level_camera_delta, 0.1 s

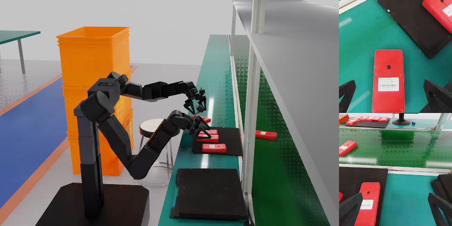R 185 668 1563, 91 41 -7, -8 -1 -100, 100. L 183 739 2068, 42 79 -44, -72 0 -69, 99. Base. Camera 803, 0 34 94, 100 0 0

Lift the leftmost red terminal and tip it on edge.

R500500500500500500499 L500499502500500500500 B500500500
